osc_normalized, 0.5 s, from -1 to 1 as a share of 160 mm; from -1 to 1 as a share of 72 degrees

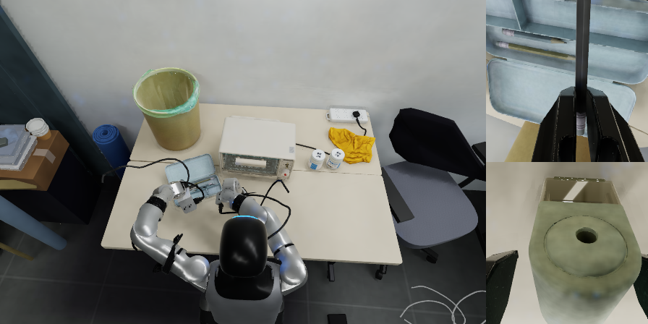R 298 3 51, -4 -30 -95, 100 -4 -3, 71. L 349 236 87, 48 -3 -88, -39 89 -24, 6. Camera -169 14 1106, 54 1 -84, 4 -100 2

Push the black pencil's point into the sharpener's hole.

[-0.001, -0.029, 0.084, 0.385, -0.019, 0.001, -0.85, -0.199, 0.084, -0.034, -0.314, 0.066, 0.415, 1.00]
